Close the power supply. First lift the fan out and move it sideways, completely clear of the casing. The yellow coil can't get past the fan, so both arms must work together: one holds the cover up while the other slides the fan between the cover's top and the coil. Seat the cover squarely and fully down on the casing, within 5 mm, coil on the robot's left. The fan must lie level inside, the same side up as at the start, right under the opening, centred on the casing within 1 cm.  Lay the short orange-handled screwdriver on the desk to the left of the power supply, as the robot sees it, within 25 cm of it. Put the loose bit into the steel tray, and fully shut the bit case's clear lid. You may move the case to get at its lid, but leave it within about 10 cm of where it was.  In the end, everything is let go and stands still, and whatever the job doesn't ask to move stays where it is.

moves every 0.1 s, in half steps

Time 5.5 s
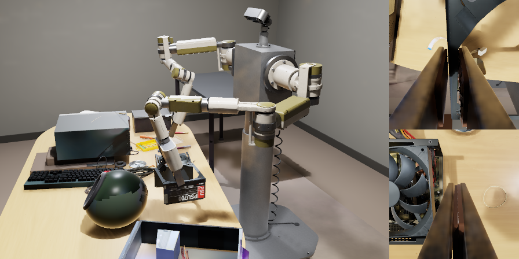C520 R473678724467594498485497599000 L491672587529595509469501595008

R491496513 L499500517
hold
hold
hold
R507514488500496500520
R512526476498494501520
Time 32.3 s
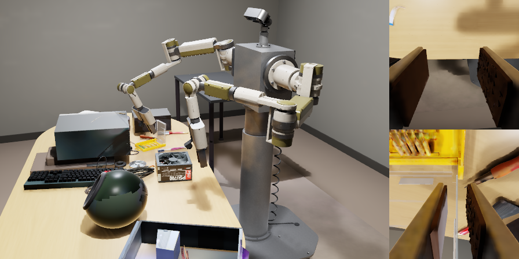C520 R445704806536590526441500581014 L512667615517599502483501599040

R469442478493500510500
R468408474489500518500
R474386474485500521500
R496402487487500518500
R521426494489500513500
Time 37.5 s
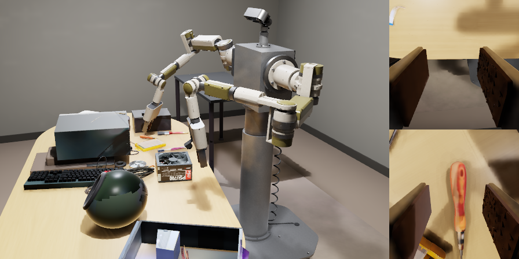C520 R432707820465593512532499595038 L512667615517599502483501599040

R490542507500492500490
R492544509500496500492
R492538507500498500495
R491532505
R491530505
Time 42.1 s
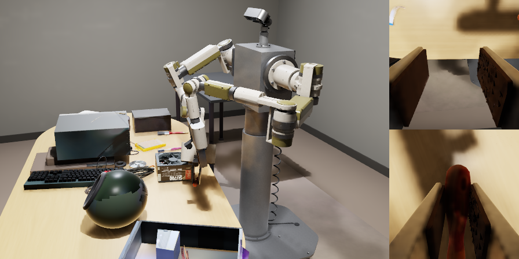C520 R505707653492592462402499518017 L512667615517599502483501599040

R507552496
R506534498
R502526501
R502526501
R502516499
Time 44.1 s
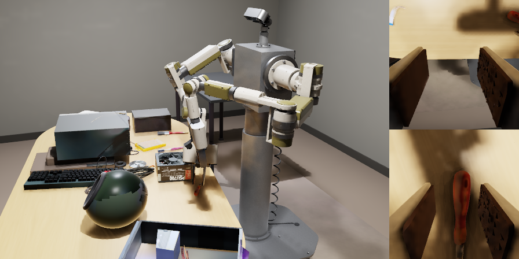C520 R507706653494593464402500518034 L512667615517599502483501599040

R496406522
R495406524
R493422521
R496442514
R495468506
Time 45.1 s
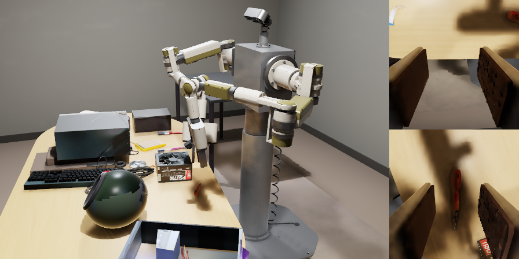C520 R507685658493593464402499517034 L512667615517599502483501599040

hold
hold
hold
hold
hold
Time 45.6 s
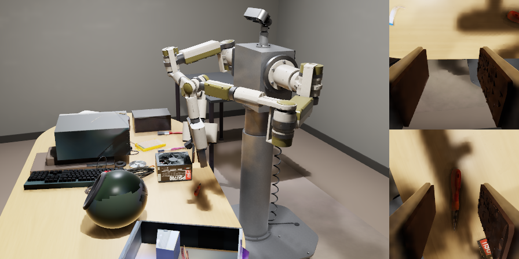C520 R507685658493593464402499517034 L512667615517599502483501599040

hold
hold
hold
hold
hold
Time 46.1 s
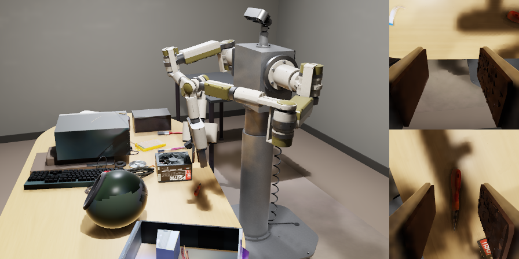C520 R507685658493593464402499517034 L512667615517599502483501599040

done
